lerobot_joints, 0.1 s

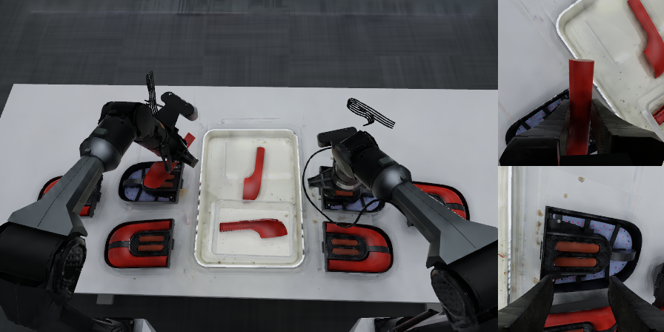R joints 22 94 -63 -13 58 21, 309 -207 116, 15 -17 -97, 12 -97 19, 54. L joints -12 100 -78 -10 56 24, 382 168 146, 22 -17 -96, -60 -80 0, 20. Camera 1 -2 856, 43 1 -90, 0 -100 -2
{"right_j1.pos": 22.1, "right_j2.pos": 94.2, "right_j3.pos": -63.1, "right_j4.pos": -13.2, "right_j5.pos": 57.5, "right_j6.pos": 21.5, "right_grip.pos": 54, "left_j1.pos": -11.6, "left_j2.pos": 99.8, "left_j3.pos": -77.8, "left_j4.pos": -10.0, "left_j5.pos": 55.8, "left_j6.pos": 23.6, "left_grip.pos": 20}

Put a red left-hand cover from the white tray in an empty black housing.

{"right_j1.pos": 27.8, "right_j2.pos": 96.5, "right_j3.pos": -64.6, "right_j4.pos": -15.1, "right_j5.pos": 58.2, "right_j6.pos": 15.7, "right_grip.pos": 55, "left_j1.pos": -9.2, "left_j2.pos": 98.8, "left_j3.pos": -75.0, "left_j4.pos": -11.2, "left_j5.pos": 57.6, "left_j6.pos": 39.2, "left_grip.pos": 0}
